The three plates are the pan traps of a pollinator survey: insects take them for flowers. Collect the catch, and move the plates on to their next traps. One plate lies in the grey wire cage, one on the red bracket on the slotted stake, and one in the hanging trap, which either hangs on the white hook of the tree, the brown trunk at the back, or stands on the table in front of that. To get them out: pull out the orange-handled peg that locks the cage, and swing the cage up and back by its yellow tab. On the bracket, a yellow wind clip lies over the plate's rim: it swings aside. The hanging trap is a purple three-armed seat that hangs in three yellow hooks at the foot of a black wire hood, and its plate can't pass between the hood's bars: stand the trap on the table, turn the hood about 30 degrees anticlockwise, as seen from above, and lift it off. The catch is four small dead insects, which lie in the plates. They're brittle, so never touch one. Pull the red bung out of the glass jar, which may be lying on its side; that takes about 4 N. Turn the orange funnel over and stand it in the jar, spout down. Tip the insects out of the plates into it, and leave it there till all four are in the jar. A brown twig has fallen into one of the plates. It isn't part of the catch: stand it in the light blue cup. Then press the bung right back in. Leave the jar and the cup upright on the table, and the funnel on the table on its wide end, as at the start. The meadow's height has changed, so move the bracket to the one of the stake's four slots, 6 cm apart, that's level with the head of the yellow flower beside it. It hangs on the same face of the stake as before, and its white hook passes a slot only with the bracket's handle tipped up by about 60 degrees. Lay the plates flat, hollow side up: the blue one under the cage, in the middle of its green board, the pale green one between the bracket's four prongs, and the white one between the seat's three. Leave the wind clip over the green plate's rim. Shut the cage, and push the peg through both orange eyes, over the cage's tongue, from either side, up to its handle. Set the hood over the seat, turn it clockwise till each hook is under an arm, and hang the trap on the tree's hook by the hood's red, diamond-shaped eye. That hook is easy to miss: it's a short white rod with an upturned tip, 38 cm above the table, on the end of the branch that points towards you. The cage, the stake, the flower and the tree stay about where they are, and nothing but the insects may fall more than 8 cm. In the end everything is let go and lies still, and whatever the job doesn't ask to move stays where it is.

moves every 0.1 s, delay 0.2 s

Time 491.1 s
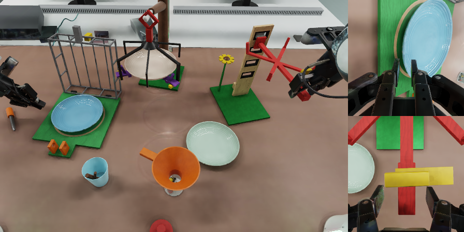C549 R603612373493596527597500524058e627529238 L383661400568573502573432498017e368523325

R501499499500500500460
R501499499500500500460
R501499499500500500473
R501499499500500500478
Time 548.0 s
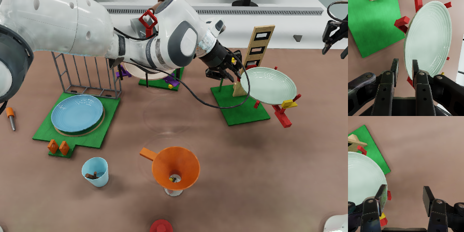C549 R634599404499599512596505471050e620514278 L564623404569572507572431498020e427553330

R468504474497528503500 L496497498
R469504473497528503500 L497496498
R470504473497528503500 L497495499
R471504472497528502500 L497495499
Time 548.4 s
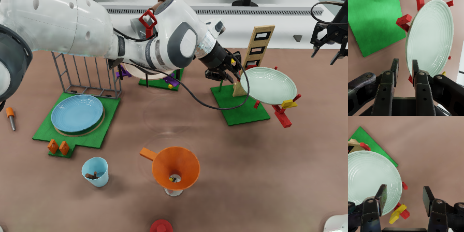C549 R623600398500600509584505446050e615515273 L563624403569572507572431498020e427552330

R471504471497528502500 L497495499
R471505471497528502500e475517476 L497495499
R471505470498528502500e475518475 L497495499
R471505469498527502500 L497495499
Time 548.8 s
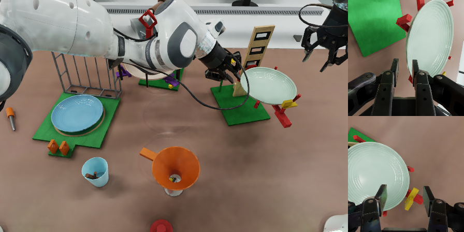C549 R614600391501600505566503425050e611518268 L563624403569572507572431498020e427552330

R469505468497527502500 L497497498
R471515470498524502500 L498499498
R474525472498522501500 L498500498
R483537479499515501500 L499500498
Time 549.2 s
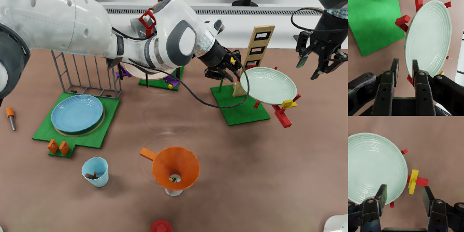C549 R606601384501600502543501409050e606522263 L563623404570571507572430499020e426552330

R490544485499509501500
R496535493501505502500
R498532497501504502500
R497529499501503503500
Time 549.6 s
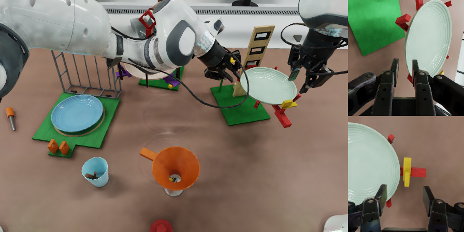C549 R601611378503600499530498405050e603524260 L563623403570572507572430499020e426551330

R496524500501502503500
R495524501501502503500
R495522501501501503500
R495521502500501503500
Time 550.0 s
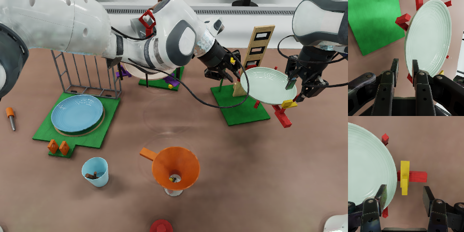C549 R602618377503600500528499404050e602525260 L563623403570571507572430499020e426551330

R495518502500501503500
R494516502500501504500
R494516503500501504500
R495516502500501504500
